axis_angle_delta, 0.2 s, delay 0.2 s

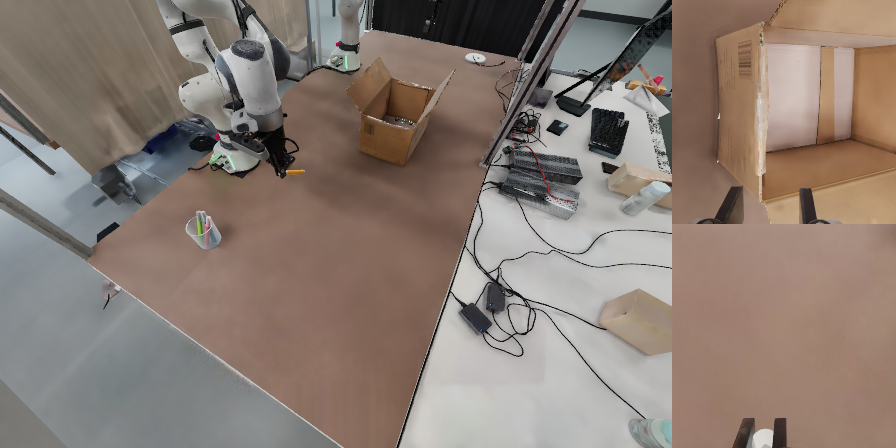R 390 -702 261, 1 0 -100, -100 9 -1, 14. L 525 222 385, 1 -53 -85, 2 -85 53, 34. Camera 846 -1152 849, -29 50 -82, 87 49 -1

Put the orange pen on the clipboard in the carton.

right position: 3.8 6.3 0.2; rotation: 0.91 0.20 -0.36 3.9; gripper: 0.0
left position: 0.0 0.0 0.0; gripper: 3.5
